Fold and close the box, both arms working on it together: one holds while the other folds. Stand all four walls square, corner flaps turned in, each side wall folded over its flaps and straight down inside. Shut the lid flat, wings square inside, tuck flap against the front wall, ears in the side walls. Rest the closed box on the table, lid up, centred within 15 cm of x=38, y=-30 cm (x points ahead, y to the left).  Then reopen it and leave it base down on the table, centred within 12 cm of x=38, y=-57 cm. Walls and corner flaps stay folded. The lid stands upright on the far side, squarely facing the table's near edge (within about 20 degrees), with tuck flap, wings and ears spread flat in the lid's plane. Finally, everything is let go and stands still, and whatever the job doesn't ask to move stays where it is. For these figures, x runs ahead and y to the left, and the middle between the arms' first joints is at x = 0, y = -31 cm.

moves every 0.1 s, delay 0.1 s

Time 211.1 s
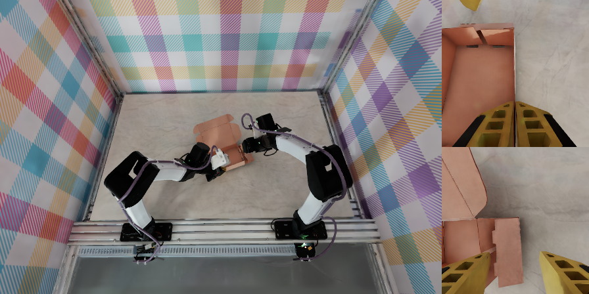C559 R531724383466588533592524530052 L503731359571566524532499405001

R493510493496498500500
R492511493496498500500
R491512493497499500500
R492510494497499500500
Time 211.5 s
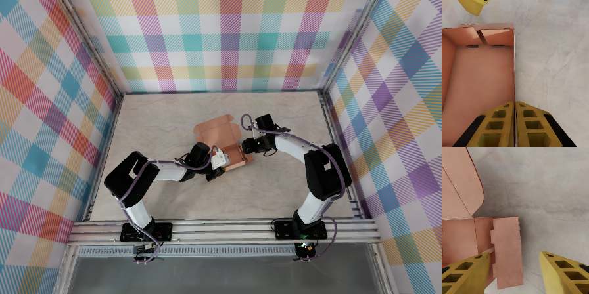C559 R531726383466588532592524531052 L503731359571566524532499405001

R494508495
R495505496
R495504496
R496504496
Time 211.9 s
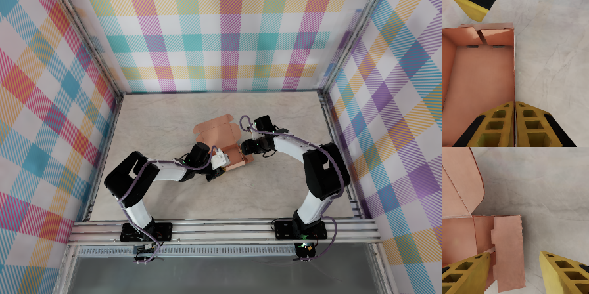C559 R530727382466589531592524531052 L503731359571566524532499405001

R496504496
R496504496
R497503497
R499501498
hold
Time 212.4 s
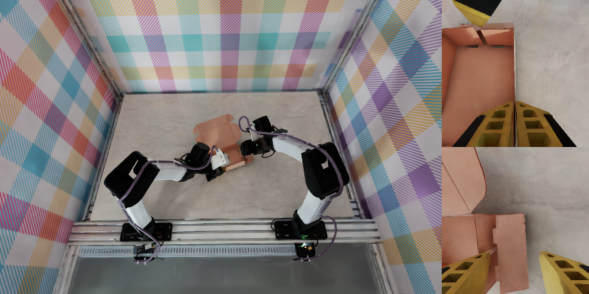C559 R529728381466589530592525531052 L503731359571566524532499405001

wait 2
R498501499
R496501498
R494502498
R493503498
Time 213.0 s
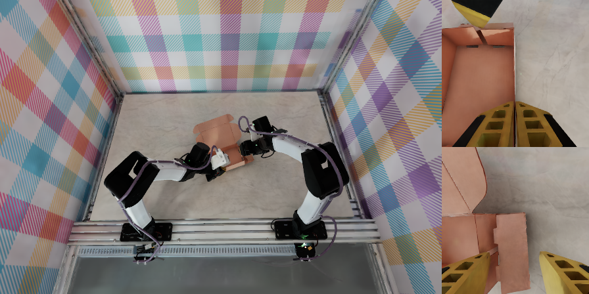C559 R529728381466589529592525531052 L503731359571566524532499405001

R494503498
R494502500
R496503501
R498505502
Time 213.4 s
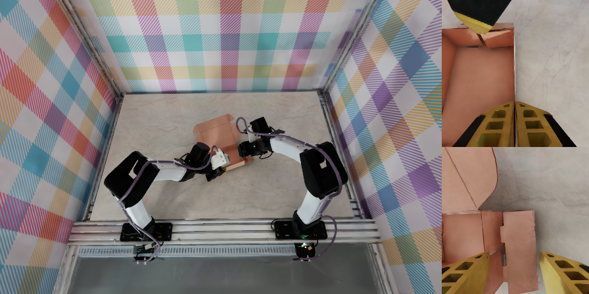C559 R527729380465589528592526531052 L503731359571566524532499405001

R500506503
R501506502
R501507502
R501507502
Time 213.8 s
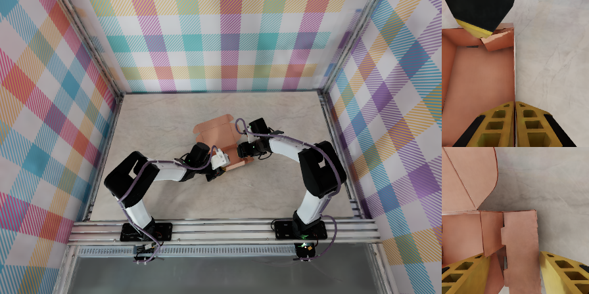C559 R526730380465589528591526531052 L503731359571566524532499405001

R501508503
R502508503
R501505503
R501503503
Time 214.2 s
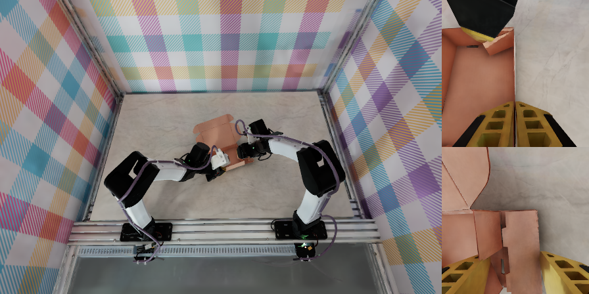C559 R526732380465590528592526531052 L503731359571566524532499405001

R501501503
R502501503
R502502502
R502502502
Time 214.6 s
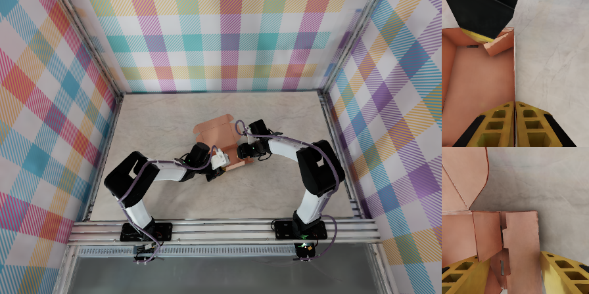C559 R526732380465589528591526531052 L503731359571566524532499405001

R502501501
R502501502
R502500501
hold
